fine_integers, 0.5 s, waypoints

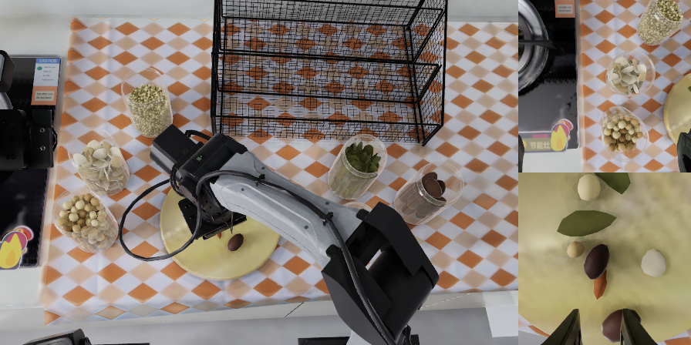R 227 11 72, -1 -1 -100, 42 -91 1, 28. L 275 270 298, 44 -2 -90, 0 -100 2, 98. Camera -2 6 878, 37 -8 -93, -3 -100 7
22713,1118,7227,30570,6769,-138,2774,27522,27037,29825,30402,72,7065,9816

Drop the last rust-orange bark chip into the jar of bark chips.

22450,1161,2702,30606,6754,-258,2834,27521,27037,29835,30400,73,7069,9820
